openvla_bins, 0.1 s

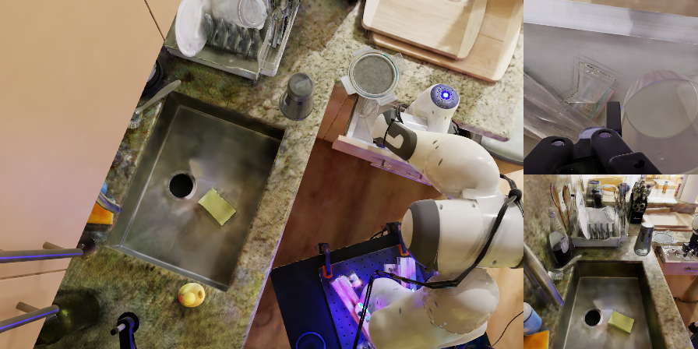R 435 -119 1307, 1 19 98, -97 -22 5, 56. Camera 1387, 0 -16 -99

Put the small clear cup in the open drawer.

128 129 133 127 128 128 44
